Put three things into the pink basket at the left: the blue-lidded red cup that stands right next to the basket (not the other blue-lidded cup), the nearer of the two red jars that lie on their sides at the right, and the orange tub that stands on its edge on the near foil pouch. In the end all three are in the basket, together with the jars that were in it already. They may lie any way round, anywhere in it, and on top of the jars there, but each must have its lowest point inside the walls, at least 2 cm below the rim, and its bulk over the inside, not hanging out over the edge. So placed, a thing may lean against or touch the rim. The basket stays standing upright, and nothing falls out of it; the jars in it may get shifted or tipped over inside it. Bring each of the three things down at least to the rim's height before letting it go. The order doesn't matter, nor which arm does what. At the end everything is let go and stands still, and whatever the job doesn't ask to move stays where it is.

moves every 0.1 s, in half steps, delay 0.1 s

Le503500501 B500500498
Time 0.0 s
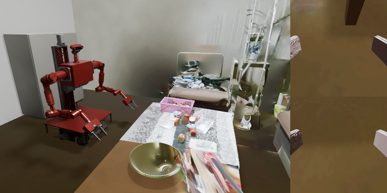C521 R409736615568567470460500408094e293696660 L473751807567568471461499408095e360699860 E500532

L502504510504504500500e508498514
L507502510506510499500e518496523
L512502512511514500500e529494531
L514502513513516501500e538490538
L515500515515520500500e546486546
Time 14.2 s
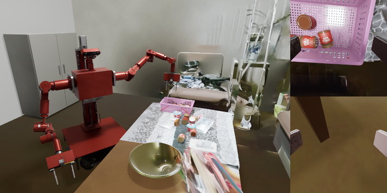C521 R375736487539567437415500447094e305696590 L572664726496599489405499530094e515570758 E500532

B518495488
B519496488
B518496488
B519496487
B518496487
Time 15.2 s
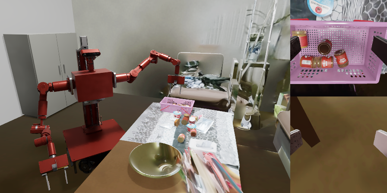C521 R368736477536567435412500452094e304696583 L578664704495599489406499535094e523570740 E500532

hold
hold
hold
E868551
E868551
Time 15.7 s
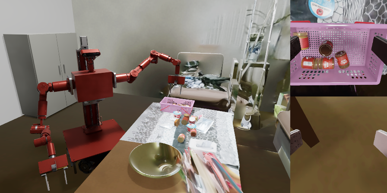C521 R367736476535567435412500452094e304696583 L578664703495599489407499536094e523570738 E513534

E822519
E752501
E681500
E608500
E537500
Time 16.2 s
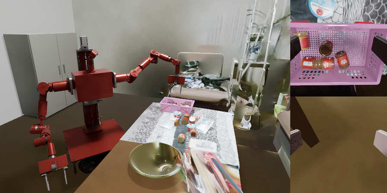C521 R367736476535567435412500452094e304696583 L578664703495599489407499536094e523570738 E567542

E506500
hold
hold
L501504494504500499500e506500493
L509520477513502499500e526508475
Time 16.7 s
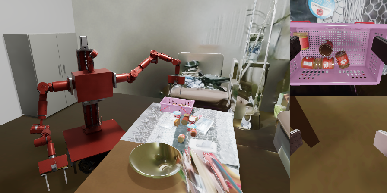C521 R367736476535567435412500452094e304696583 L578664703495599490406499535094e525571737 E574542

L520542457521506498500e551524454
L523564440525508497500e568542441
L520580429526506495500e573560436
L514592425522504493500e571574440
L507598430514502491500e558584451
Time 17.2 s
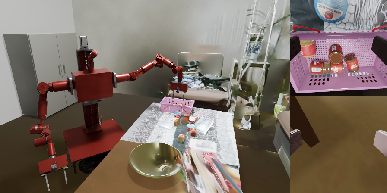C521 R367736476535567435412500452094e304696583 L584678688500599510407496538094e538580726 E574542

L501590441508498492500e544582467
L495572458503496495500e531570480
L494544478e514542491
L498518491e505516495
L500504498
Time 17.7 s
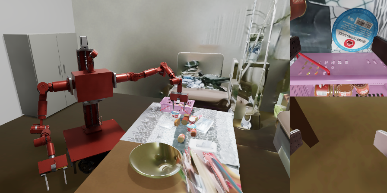C521 R367736476535567435412500453094e304696583 L584696676505599516407499537094e547597718 E574542

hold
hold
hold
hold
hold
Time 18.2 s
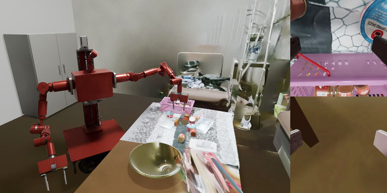C521 R367736476535567435412500453094e304696583 L584696676505599516407499537094e547596717 E574542

L492498498500500498500e497486497
L471498494501502496500e491460494
L446498495e482436488
L428500503e477426485
L425500508500498502500e475430484
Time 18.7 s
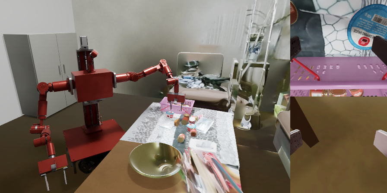C521 R367736476535567435412500453094e304696583 L575696675507599516407500537094e545589716 E574542

L445498509e482454488
L476500505e493482494
L496500499
hold
hold
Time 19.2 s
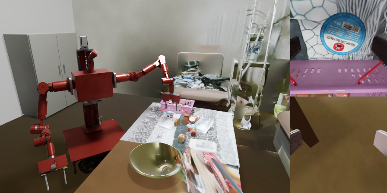C521 R367736476535567435412500453094e304696583 L566697676505599516407499536094e542580713 E574542

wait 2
L497510503
L494520509
L492522510
L492522509
L494522509
L496524507
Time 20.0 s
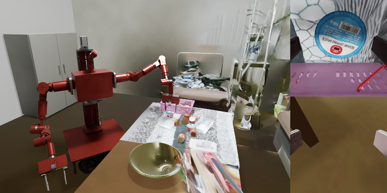C521 R367736476535567435412500453094e304696583 L565701678506599516407500536094e543580713 E574542

L499524506
L499524506
L501524504
L501526504
L501522504
